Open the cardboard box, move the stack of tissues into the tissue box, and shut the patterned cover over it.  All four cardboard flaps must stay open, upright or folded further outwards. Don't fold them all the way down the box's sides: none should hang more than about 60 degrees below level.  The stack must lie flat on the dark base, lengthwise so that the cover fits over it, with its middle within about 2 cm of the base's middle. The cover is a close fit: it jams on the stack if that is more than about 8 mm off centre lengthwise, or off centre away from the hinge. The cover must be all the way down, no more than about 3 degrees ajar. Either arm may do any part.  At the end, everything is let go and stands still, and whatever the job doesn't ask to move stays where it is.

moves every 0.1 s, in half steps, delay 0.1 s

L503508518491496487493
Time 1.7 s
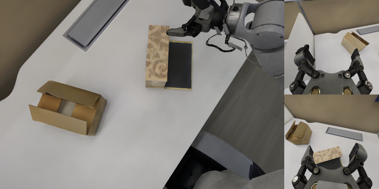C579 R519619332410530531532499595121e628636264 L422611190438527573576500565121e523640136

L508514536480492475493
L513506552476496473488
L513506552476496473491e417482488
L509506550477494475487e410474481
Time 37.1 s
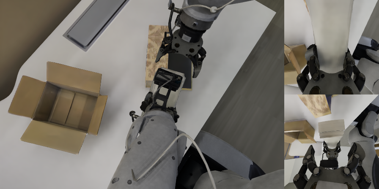C579 R525633291482588455594501465113e585523293 L518647269515589543594501465073e488534192

hold
R496526488
R493546480502498499500
R499538478
R498530480
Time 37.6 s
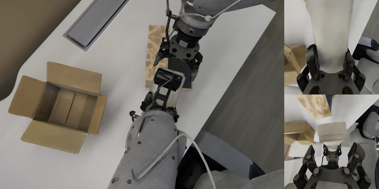C579 R524638290482588456594501465113e583525294 L518647270515589543594501465073e488534192

R494530482e469508495
R499532481e469508495
R502522489
R502518489499498498491
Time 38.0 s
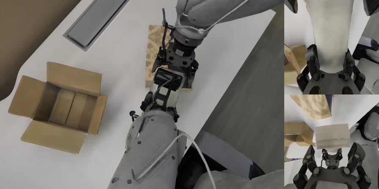C579 R523643287482588456594501466113e578526294 L518647270515589543594501465073e488534192

R499516491500500500491
R499516491500500500494
R499514491
R497514490
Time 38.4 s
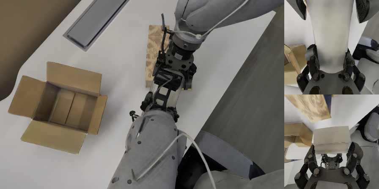C579 R522647285483588456594501466105e576528294 L518647270515589543594501465073e488534192

R497514490
R500510493
R501506494499500498460
R500502497500500500460
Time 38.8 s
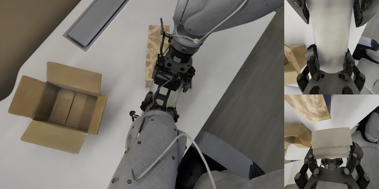C579 R522649284483588455594501466093e575529295 L518647270515589543594501465073e488534192

R500500497500500500460
R502500496499500498460
R502502496499500498460
R503502498499500498460
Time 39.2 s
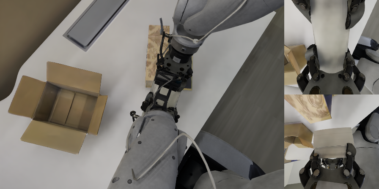C579 R522649284482588456594502466071e575529295 L518647269516589543594500465073e488535192

R503500498499500498460
hold
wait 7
L498498501500500500540
L498498501500500500540
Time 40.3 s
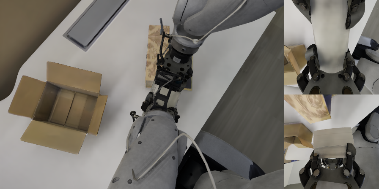C579 R522649284483588456594501465071e575529295 L518647269516589543594500465075e487534192

L497498500500500500540
R496500501 L500502497499502498523
R497500502 L502502496499502498510
hold
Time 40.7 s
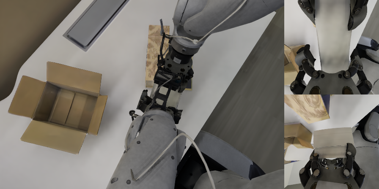C579 R522649284484588455594500466071e575529295 L518647270516589543594500465119e487534192

hold
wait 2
R507498520 L496476484
R516496540 L488452467
R518496542 L488448469
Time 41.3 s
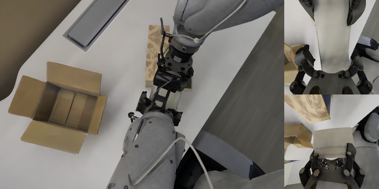C579 R523649286483588455594501466071e575529295 L517644267516589543594500465120e487532189

R520496542501500502490 L483456463501496502500
R528498546 L479458451500494500500
R528498546500498500490 L478462452500494500500e475476437
R537500548500494500490 L471474449500490500500e472486437
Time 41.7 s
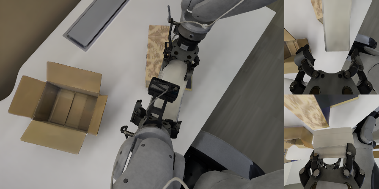C579 R528648294484588455595501468071e580531298 L513636259514589543595500468120e485525179

R545504552500490503490 L472482444502486499500
R552506556501490504490 L467484437500484500500
R530504535 L479490461500490500500
R530504535501494502490 L478490462502490499500
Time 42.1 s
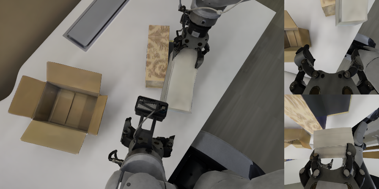C579 R537649304486588454597503475071e585533302 L507632248511589544597500476120e480521166

R540506545500488503490 L468488449502488499500
R551512557501488502490e531526522 L461486439500486500500e481498422
R533510535e524518517 L478490462501490502500e485502449
R518520536500498503490 L495496486
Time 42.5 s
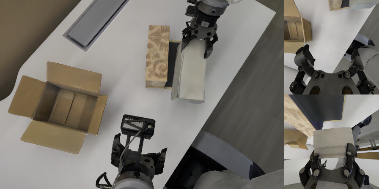C579 R545650312488588454598504483071e588536304 L501630239507589546599500485120e478520156

R518534546500494503490
R521540549500494500490
R508548541
R496558540
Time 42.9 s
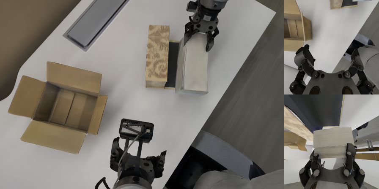C579 R547656321489588453599506487071e587543308 L500630238507589546599500486120e478520154

R498552531500498500490
R498552531
R492552533
R494550529e487564512
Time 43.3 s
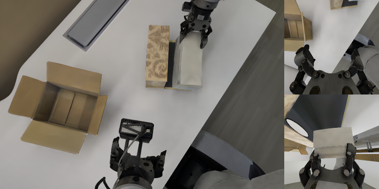C579 R546666328489588453599506488071e583554311 L500630238506589546599500486120e478520154

R496530515e497538507
R498524514
R499524516500498500490
R499526516
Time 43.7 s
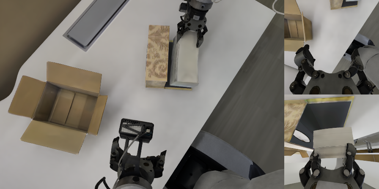C579 R545672332489588453599506488071e581563312 L500630238506589546599500486120e478520154

R497522510
R497518510
R496514508
R496514508
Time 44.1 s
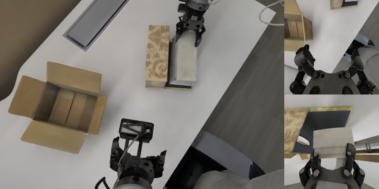C579 R545676334490588453599506489071e579568312 L500630238506589546599500486120e478520154

R497514507
R497514507
R498508504
R497504500
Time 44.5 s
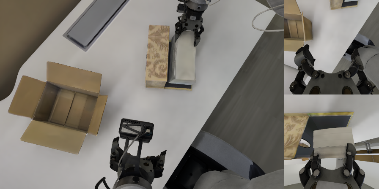C579 R545679336490588453599506489071e578572312 L500630238506589546599500486120e478520154

hold
hold
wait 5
R496504501500498500490
R493510500500496500490
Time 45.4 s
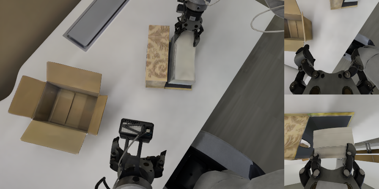C579 R544679336490588453599506489071e577573312 L500630238506589546599500486120e478520154

R493508500
R496510501500496500490
R493510500
R494508499500496500490
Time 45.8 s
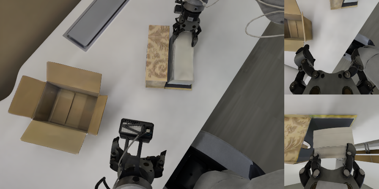C579 R543681336491588453599506492071e576575312 L500630238506589546599500486120e478520154

R497508500
R497512500
R499512498
R499512498
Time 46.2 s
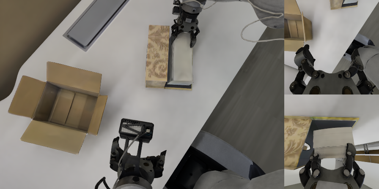C579 R542682336491588453600506493071e575578311 L500630238506589546599500486120e478520154

R500508500
hold
hold
hold
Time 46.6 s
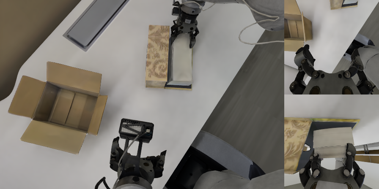C579 R542684336491588453600506493071e574580311 L500630238506589546599500486120e478520154

hold
R502500499499500498518
R500500500499500498518
R501500502500500500515
hold
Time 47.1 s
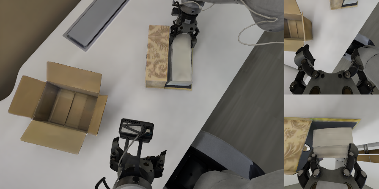C579 R542684336491588453600506493085e574580311 L500630238506589546599500486120e478520154

hold
hold
hold
R504478502
R505454504
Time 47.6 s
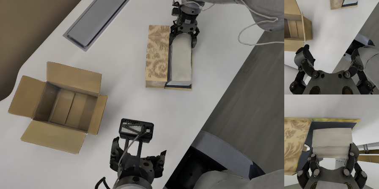C579 R542683336491588453600506493087e574578311 L500630238506589546599500486120e478520154

R511422505505500497500
R517400503507500493500
R489400488513500491506
R459414478516498488506e511408485
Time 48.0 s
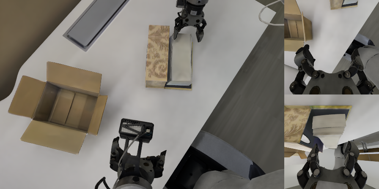C579 R544669336495590456600502493088e577564311 L500630238506589546599500486120e478520154

R438448466513496488513e490448483
R426480465511498495510
R432498463509498491506
R458500476505498494500
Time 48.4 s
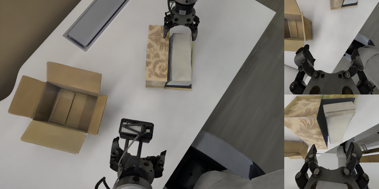C579 R533660330502594465600495493101e574553308 L500630238506589546599500486120e478520154

R456500477508496494509
R448500476510498490509
R432500463510496490507
R456502480508498494500
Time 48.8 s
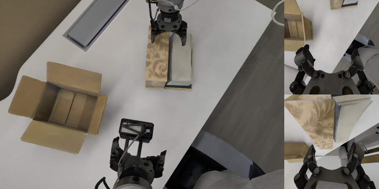C579 R523659325508595470599490493109e567553304 L500630238506589546599500486120e478520154

R474520484505498497500e457510474
R483536490e455520475
R486540491505498494500
R495534496504498495500
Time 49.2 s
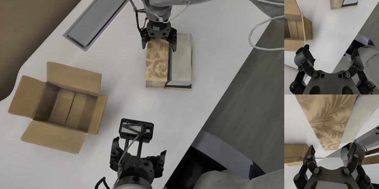C579 R517663322510596473599488493110e559555300 L500630238506589546599500486120e478520154

R500528497
R503524498
R502520499
R502516499e483508487
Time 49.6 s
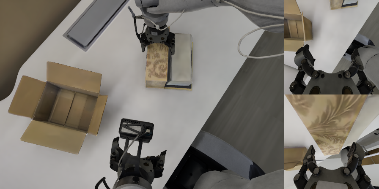C579 R517669322512596474599486494110e556559299 L500630238506589546599500486120e478520154

R502516499e481508487
R505516504
R504516502
R503510500
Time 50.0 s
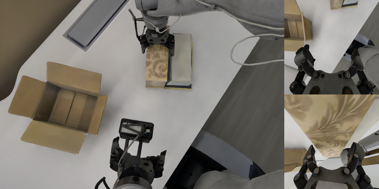C579 R517672322512596474599487494110e554560298 L500630238506589546599500486120e478520154

R500504500
hold
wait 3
R509498499501500502500
R517494500501500504500
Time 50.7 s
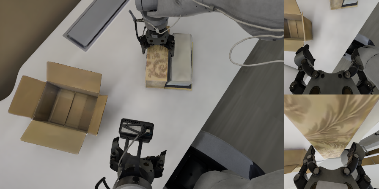C579 R517672322511596475599487494110e554561298 L500630238506589546599500486120e478520154

R522488499
R523486501500502503500
R522486499501502504500
R523486501
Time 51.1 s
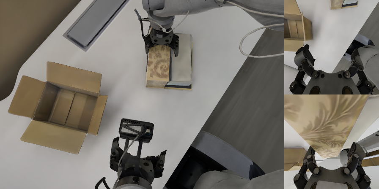C579 R521671321509596475599489494111e557556299 L500630238506589546599500486120e478520154

R527484500499500506500e516468501
R532484499500500507500e524464503
R540482501501502512500
R539482499500502517500
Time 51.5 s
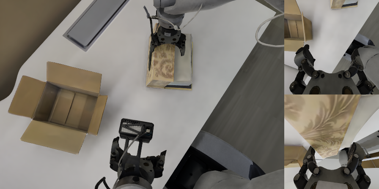C579 R526668321504597475600495494111e562549300 L500630238506589546599500486120e478520154

R546488499499502523477
R550492498501502529477
R556502496500502527462
R554508493499502526474
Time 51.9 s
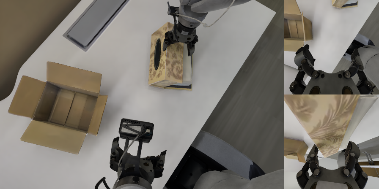C579 R534666322486596476599513495086e576542304 L500630238506589546599500486120e478520154

R550514494499502523481
R550518494500502520493e574508521
R531512495499502513500e549508514
R521512495498502511500
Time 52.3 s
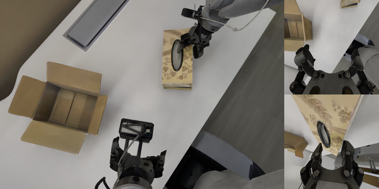C579 R544669321472593477596527494063e589542308 L500630238506589546599500486120e478520154

R518512497500500510500
R525516497499502508500
R516510496500502507500
R513508498499500506500
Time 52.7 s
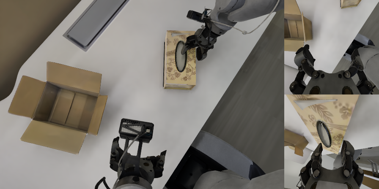C579 R547672321466591477594533494063e594544309 L500630238506589546599500486120e478520154

R510508497499500506500
R513510498
R515510497501500504500
R514510495
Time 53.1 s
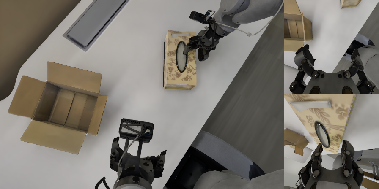C579 R549674321462590477592538494063e597545310 L500630238506589546599500486120e478520154

R512510496
R506504498
R503502498
hold
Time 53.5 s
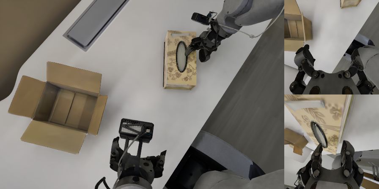C579 R551675321462590477592538494063e598546310 L500630238506589546599500486120e478520154

hold
R510464500500500503530
R518428502500500503530
R518406529501500502535
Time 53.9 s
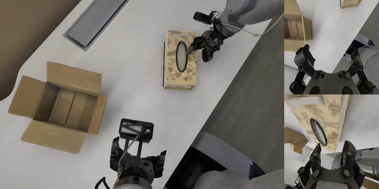C579 R553671320461589477592538493080e599543309 L500630238506589546599500486120e478520154

R518404549503500500520
R521404566504500499524
R521406571503500500516
R512444548503502500509e518482484
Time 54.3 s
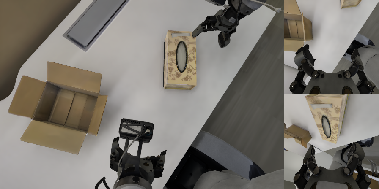C579 R557652328461589476592539494115e604533303 L500630238506589546599500486120e478520154

R502480520
hold
hold
hold
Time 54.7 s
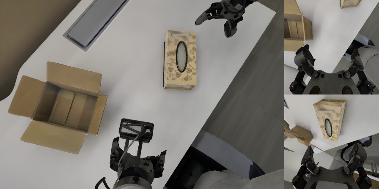C579 R558647332461589477592539493120e606530302 L500630238506589546599500486120e478520154

hold
hold
hold
hold
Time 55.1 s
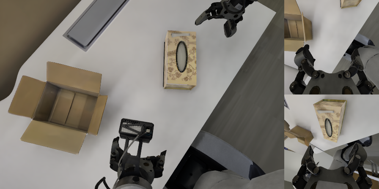C579 R558647333461589477592539493120e606530302 L500630238506589546599500486120e478520154

hold
hold
hold
hold
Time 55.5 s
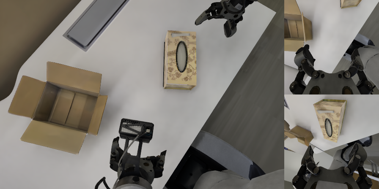C579 R558647333461589477592539493120e606530302 L500630238506589546599500486120e478520154

hold
hold
hold
